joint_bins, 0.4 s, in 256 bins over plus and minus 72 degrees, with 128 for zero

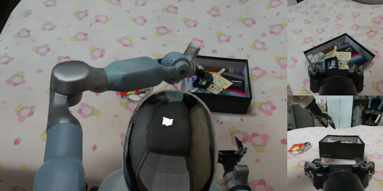R joints -97 79 33 128 9 -15 -3, 418 -209 147, 95 14 -29, 15 -99 0, 104. L joints -29 -76 70 -73 -109 29 -28, 687 -130 201, 58 -41 -70, -58 -82 0, 81. Camera -176 15 1175, 59 7 -81, 12 -99 0

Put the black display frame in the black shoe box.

done
